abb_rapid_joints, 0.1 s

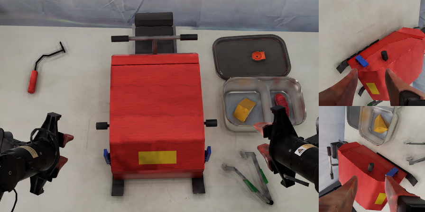R joints 14 65 -47 27 40 60, 295 -202 239, 60 32 -73, -70 -22 -68, 44. L joints -9 65 -48 -16 48 -71, 268 216 214, 50 -26 -82, 79 -24 56, 42. Camera -5 5 985, 44 1 -90, 3 -100 0
T_ROB_R: MoveAbsJ [13.6,65.5,-47.3,26.7,39.7,60.5], vmax, fine, tool0;
T_ROB_R: g_MoveTo 43.6;
T_ROB_L: MoveAbsJ [-8.5,64.9,-47.8,-16.0,47.7,-71.3], vmax, fine, tool0;
T_ROB_L: g_MoveTo 42.4;

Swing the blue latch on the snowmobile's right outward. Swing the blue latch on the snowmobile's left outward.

T_ROB_R: MoveAbsJ [15.8,74.7,-51.8,28.4,44.1,66.4], vmax, fine, tool0;
T_ROB_R: g_MoveTo 42.1;
T_ROB_L: MoveAbsJ [-11.9,74.7,-52.3,-18.2,50.4,-81.4], vmax, fine, tool0;
T_ROB_L: g_MoveTo 42.1;
